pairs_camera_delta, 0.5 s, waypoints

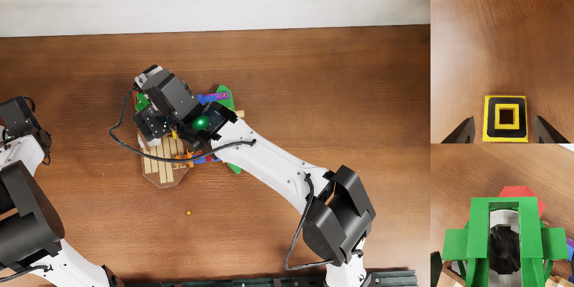R -129 -84 797, -45 -24 86, 77 -59 24, 94. L -513 23 890, -70 15 69, 17 -92 36, 45. Camera 914, 0 -37 -93

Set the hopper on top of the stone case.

R: position x=+0 y=-1 z=-3 rotation rx=+0.4 ry=-0.3 rz=+0.1 grip=+1 | L: position x=-9 y=+0 z=+10 rotation rx=-0.1 ry=+0.7 rz=+0.8
